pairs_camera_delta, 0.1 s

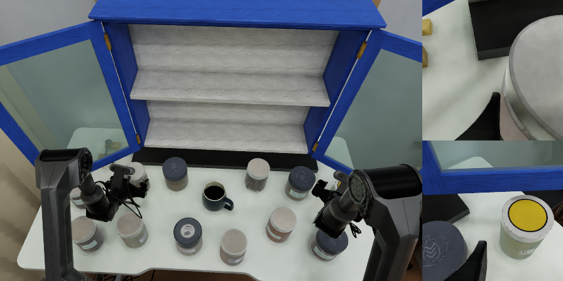R 400 166 884, 52 -14 85, 77 50 -39, 99. L -271 141 1032, 21 -28 94, 97 19 -16, 79. Camera 965, 0 -62 -79

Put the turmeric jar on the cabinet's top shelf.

R: position x=+3 y=+2 z=-3 rotation rx=+0.3 ry=+0.8 rz=+0.1 | L: position x=-1 y=-1 z=-5 rotation rx=+0.2 ry=-0.1 rz=+0.1 grip=-11
